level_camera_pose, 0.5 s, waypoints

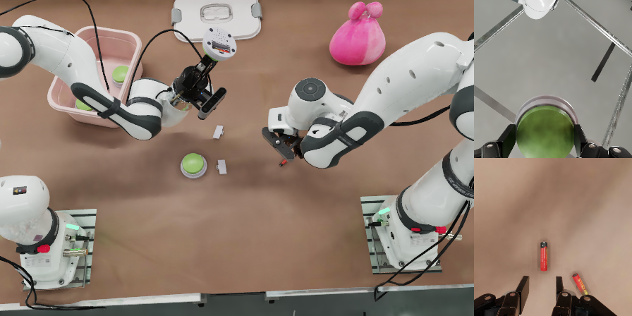R 163 1137 506, 0 100 0, -66 0 75, 31. L -60 784 613, 50 -87 4, 47 31 83, 66. Camera 1195, -1 92 39, 100 1 0
R541784377500600500434500575031 L485696403550413504547531583066

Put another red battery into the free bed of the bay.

R542784376500600500434500575031 L486696404550413504547530583026
